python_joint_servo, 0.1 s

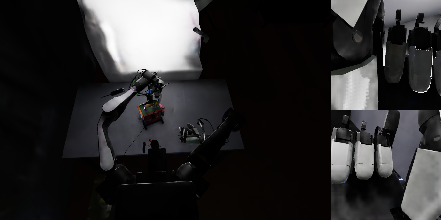R joints -88 -59 62 -45 80 -148, 306 -187 90, 71 33 -63, 42 -91 0, 34, tips 39 104 71, 42 44 77, 24 76 9, 40 74 -4, 55 72 -17. L joints -1 -107 112 8 56 43, 502 -17 147, -58 -39 -71, 81 -26 -52, 0, tips 33 -83 68, 32 -56 70, 19 -71 12, 33 -72 -1, 47 -71 -13. Camera -169 -33 1194, 48 -3 -88, -4 -100 1
right.servo_j([-1.544, -1.026, 1.089, -0.780, 1.398, -2.577])
right.gripper.move(0.034)
right.move_thumb(0.039, 0.104, 0.071)
right.move_index(0.042, 0.044, 0.077)
right.move_middle(0.024, 0.076, 0.009)
right.move_ring(0.040, 0.074, -0.004)
right.move_little(0.055, 0.072, -0.017)
left.servo_j([-0.010, -1.874, 1.962, 0.133, 0.978, 0.745])
left.gripper.move(0.000)
left.move_thumb(0.033, -0.083, 0.068)
left.move_index(0.032, -0.056, 0.070)
left.move_middle(0.019, -0.071, 0.012)
left.move_ring(0.033, -0.072, -0.001)
left.move_little(0.047, -0.071, -0.013)

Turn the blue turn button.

right.gripper.move(0.040)
right.move_index(0.042, 0.045, 0.077)
right.move_little(0.055, 0.073, -0.017)
left.servo_j([-0.007, -1.935, 2.030, 0.004, 0.967, 0.955])
